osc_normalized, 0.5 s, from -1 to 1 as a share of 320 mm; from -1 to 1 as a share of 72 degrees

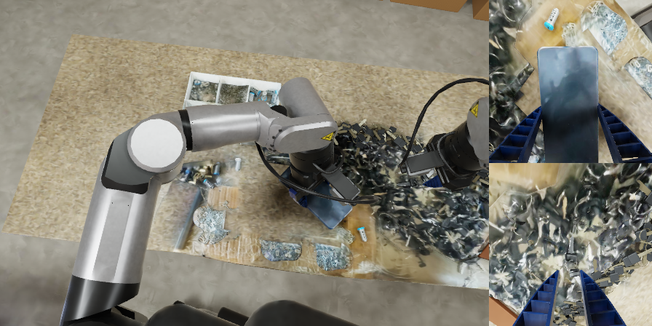R 519 -273 81, 0 0 -100, 87 50 0, 28. L 399 -37 63, -15 -30 -94, -89 45 0, 72. Camera 129 62 845, 34 10 -94, 33 -94 2

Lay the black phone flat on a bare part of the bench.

[0.000, 0.000, 0.000, 0.000, 0.000, 0.000, 0.47, -0.001, 0.001, 0.089, 0.001, 0.000, 0.000, 0.39]
